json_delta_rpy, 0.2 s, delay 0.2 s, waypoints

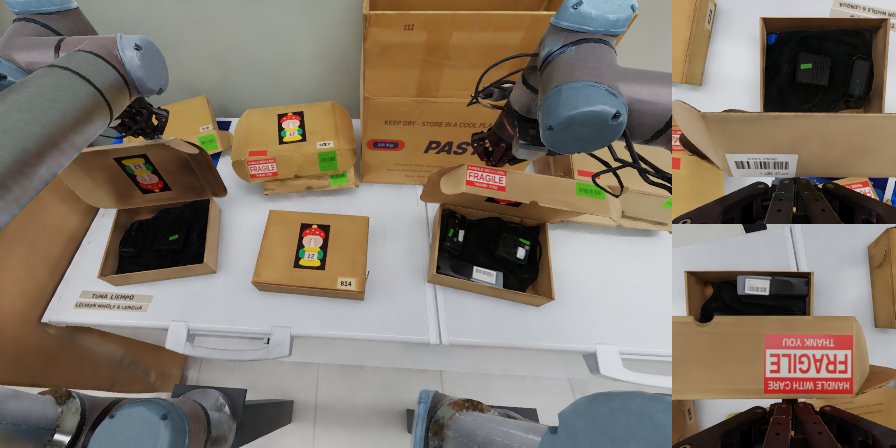R 512 -283 252, 9 -2 -100, 19 98 0, 0. L 570 462 253, 9 2 -100, -18 98 0, 0. Camera 79 -4 750, 49 6 -87, 6 -100 -4

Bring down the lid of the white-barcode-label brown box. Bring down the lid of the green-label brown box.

{"right": {"position": {"x": -26.4, "y": 6.1, "z": -4.8}, "rotation": {"roll": 0.0, "pitch": -0.5, "yaw": 0.0}}, "left": {"position": {"x": -33.2, "y": -5.4, "z": 3.2}, "rotation": {"roll": 0.0, "pitch": -0.2, "yaw": 0.0}}}
